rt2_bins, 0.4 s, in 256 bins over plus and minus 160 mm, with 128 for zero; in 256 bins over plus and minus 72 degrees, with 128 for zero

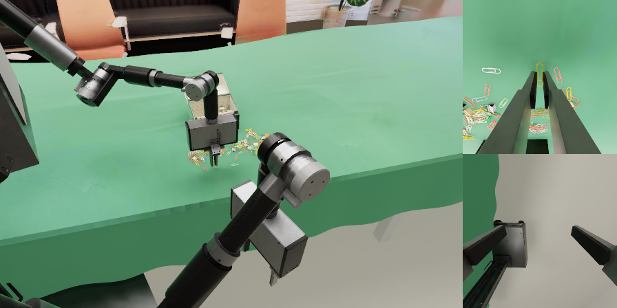R 385 -413 125, 0 2 -100, 2 -100 -2, 82. L 519 9 29, 0 0 -100, -97 26 -1, 7. Camera 152 -666 680, 42 65 -63, 84 -54 1

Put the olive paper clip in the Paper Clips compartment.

0 128 128 128 128 128 128 0 148 197 172 128 129 132 246
